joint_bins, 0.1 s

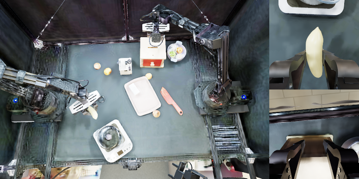R joints -52 30 -15 -1 75 -136, 384 -165 98, 0 -3 -100, -8 -100 3, 38. L joints -5 -12 45 -12 49 -122, -66 196 90, -17 -12 -98, -54 84 -1, 21. Camera -284 -14 951, 36 -1 -93, -5 -100 0

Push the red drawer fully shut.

128 128 127 127 129 128 161 128 128 128 128 128 128 47
